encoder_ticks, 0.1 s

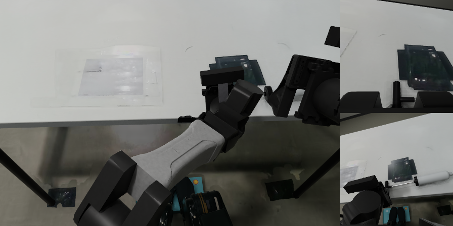R joints 6 77 79 -36 -3 14, 380 -195 207, 82 13 -55, 0 -97 -22, 73. L joints -42 138 109 -6 -37 -29, 520 -99 10, 89 1 -45, 7 -99 11, 12. Camera 65 33 639, 57 -1 -82, -1 -100 0
2113,2929,2951,1642,2017,2206,73,1572,3614,3291,1982,1624,1717,12

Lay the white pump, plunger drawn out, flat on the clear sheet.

2156,2924,2852,1826,2004,2317,73,1611,3506,3217,1913,1679,1616,0
